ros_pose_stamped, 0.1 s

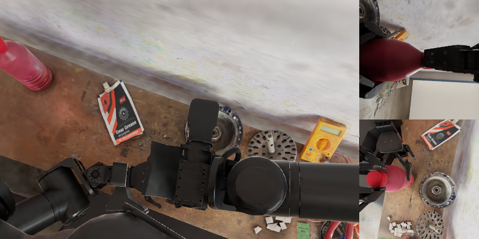R 202 16 245, 0 0 -100, 33 -94 0, 31. L 204 8 145, 42 -91 0, -91 -42 0, 70. Camera 166 21 982, 18 10 -98, 48 -88 0
right_pose: {position: {x: 0.2022, y: 0.0156, z: 0.2452}, orientation: {x: 0.986, y: 0.168, z: 0.001, w: 0.002}}
right_gripper: {position: 0.0306}
left_pose: {position: {x: 0.2043, y: 0.0079, z: 0.1450}, orientation: {x: 0.598, y: -0.379, z: 0.596, w: 0.379}}
left_gripper: {position: 0.0701}

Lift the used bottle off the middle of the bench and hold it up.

right_pose: {position: {x: 0.2004, y: 0.0164, z: 0.2452}, orientation: {x: 0.998, y: 0.060, z: -0.003, w: -0.003}}
right_gripper: {position: 0.0000}
left_pose: {position: {x: 0.2044, y: 0.0079, z: 0.1450}, orientation: {x: 0.597, y: -0.380, z: 0.596, w: 0.379}}
left_gripper: {position: 0.0291}
